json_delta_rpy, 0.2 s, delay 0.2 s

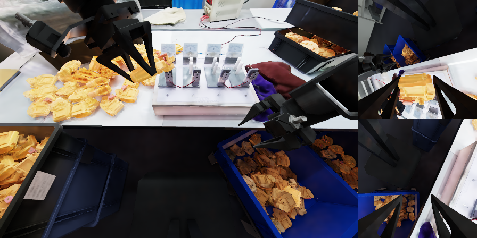R 330 -153 673, -6 43 -90, 89 43 15, 59. L 419 105 779, -36 -45 -81, 34 75 -57, 66. Base. Camera 219 27 935, 50 0 -86, 0 -100 0

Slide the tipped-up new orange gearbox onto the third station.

{"right": {"position": {"x": 29.8, "y": 28.4, "z": 35.8}, "rotation": {"roll": 7.5, "pitch": -8.5, "yaw": 4.3}, "grip": 0.60}, "left": {"grip": 0.48}}
